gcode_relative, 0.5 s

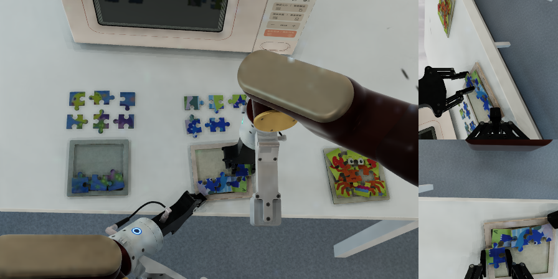R 451 -121 17, -7 2 -100, -5 100 2, 29. L 391 -42 15, 55 -60 -58, -44 38 -81, 0. Camera 168 12 892, 36 -8 -93, -1 -100 8

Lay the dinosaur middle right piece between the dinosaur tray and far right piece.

T1 G91 G1 X3.0 Y-0.4 Z14.6 A-0.2 B-0.1 C-0.4 S21.6
T2 G91 G1 X0.9 Y-1.0 Z1.9 A-0.3 B-0.4 C0.0 S0.0
